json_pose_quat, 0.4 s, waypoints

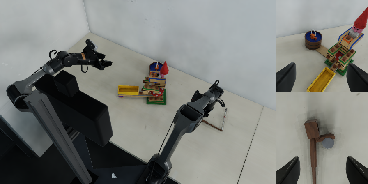R 442 -352 80, 8 7 -99, 100 -1 8, 59. L 279 181 350, 78 -37 -50, -39 -92 7, 64. Camera -346 -411 1176, 51 33 -79, 53 -85 -1
{"right": {"position": [0.442, -0.352, 0.080], "rotation": [0.005, 0.709, 0.703, 0.052], "gripper": 0.059}, "left": {"position": [0.279, 0.181, 0.350], "rotation": [0.131, 0.852, -0.154, 0.483], "gripper": 0.064}}

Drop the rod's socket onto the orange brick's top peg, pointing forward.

{"right": {"position": [0.443, -0.350, 0.055], "rotation": [0.007, 0.709, 0.704, 0.053], "gripper": 0.058}, "left": {"position": [0.280, 0.181, 0.348], "rotation": [0.132, 0.853, -0.155, 0.480]}}
